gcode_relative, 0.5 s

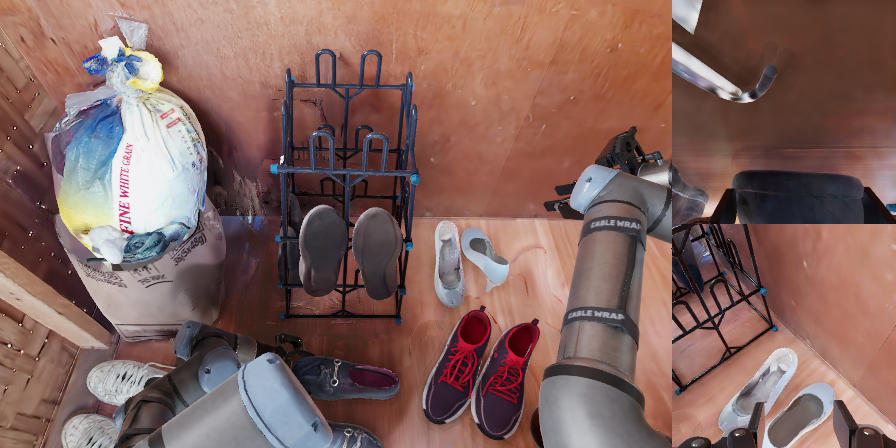R 548 -435 372, 41 49 -77, 77 -64 0, 50. L 276 65 26, -4 -78 -62, 100 -4 -1, 83. Camera -3 0 1065, 56 1 -83, 3 -100 0

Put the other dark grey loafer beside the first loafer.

T1 G91 G1 X0.0 Y0.0 Z0.0 A0.0 B0.0 C0.0 S50.6
T2 G91 G1 X-1.9 Y-0.6 Z50.2 A0.5 B0.0 C-0.1 S87.6
